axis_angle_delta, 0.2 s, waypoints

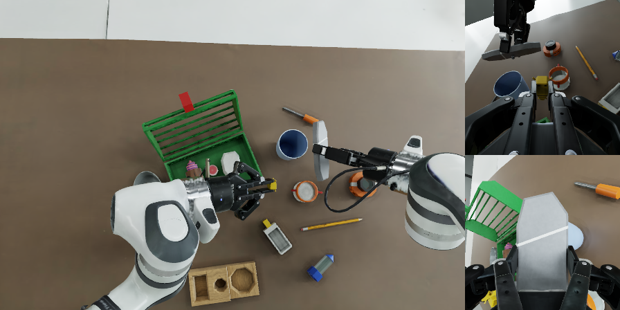R 581 -235 148, 35 72 -60, 8 -66 -75, 61. L 489 -98 168, 18 -86 -48, -96 -4 -29, 17. Camera 449 0 875, 16 -2 -99, 2 -100 2

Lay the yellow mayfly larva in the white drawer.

right position: 3.0 -3.0 -2.5; rotation: -0.99 0.04 -0.16 8.4; gripper: 2.0
left position: -1.4 -0.4 -0.5; rotation: 0.84 -0.53 0.05 9.4; gripper: 0.0
